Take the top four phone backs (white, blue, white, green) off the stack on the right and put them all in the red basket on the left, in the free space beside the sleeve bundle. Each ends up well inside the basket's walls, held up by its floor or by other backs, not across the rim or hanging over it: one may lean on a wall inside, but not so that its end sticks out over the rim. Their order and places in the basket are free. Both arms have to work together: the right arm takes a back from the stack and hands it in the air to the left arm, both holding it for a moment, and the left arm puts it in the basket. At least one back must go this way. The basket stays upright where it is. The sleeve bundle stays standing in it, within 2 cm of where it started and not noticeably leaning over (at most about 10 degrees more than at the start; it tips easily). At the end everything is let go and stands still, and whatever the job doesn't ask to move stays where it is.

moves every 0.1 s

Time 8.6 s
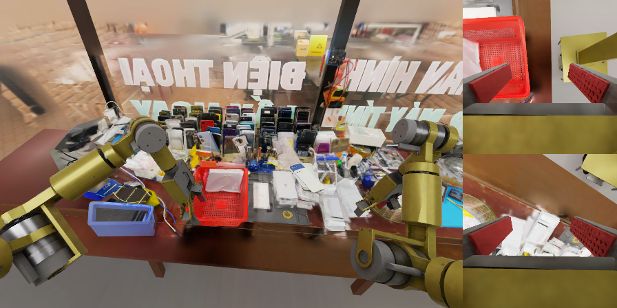C539 R620663368496599514406501467084e593615300 L477659363534594496489499401084e398598314 E500539

B519506503
B518506503
B518506503
B518505503
B518505503
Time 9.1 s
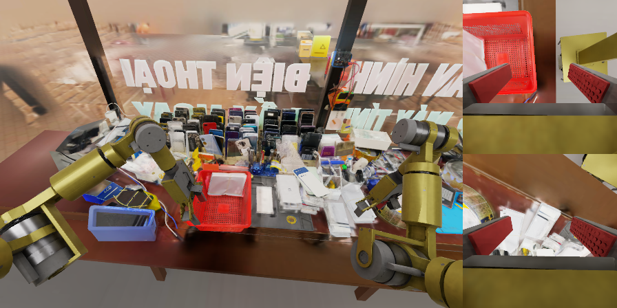C539 R619658367496599514405501467084e591610299 L476655363534594496489499401084e396594315 E500539

B518505503
B518506503
B518506503
B518506503
B519506503
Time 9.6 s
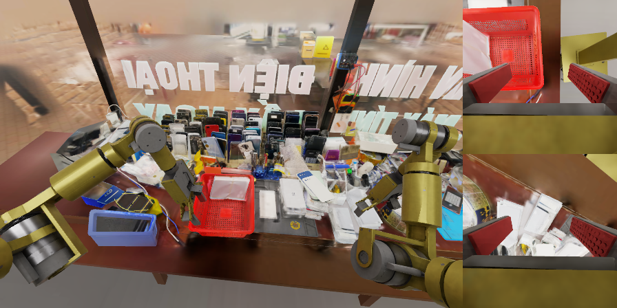C539 R619663364496599514406501466084e592615296 L476659358534594496490499400084e397598308 E500539

B519505503
B519505503
B518505503
B518506503
B518506503
